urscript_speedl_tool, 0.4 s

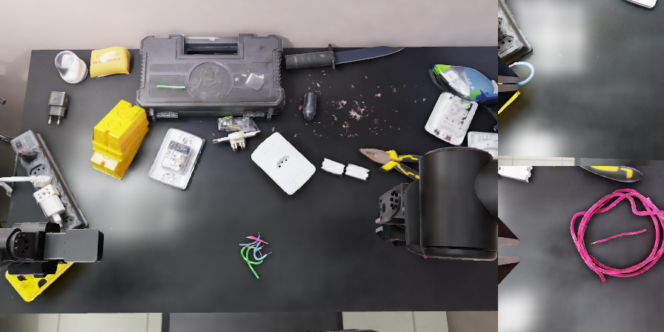R 250 772 115, 1 100 0, -6 0 -100, 12. L -326 761 69, 7 100 6, 2 6 -100, 2. Camera 862, 0 96 28, 100 0 0

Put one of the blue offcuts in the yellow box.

speedl(in_tool([-0.239, 0.041, 0.001, 0.00, -0.01, 0.27]), a=5) # right
rq_move(225) # right
speedl(in_tool([-0.073, 0.012, 0.138, 0.00, -0.01, 0.41]), a=5) # left
rq_move(255) # left
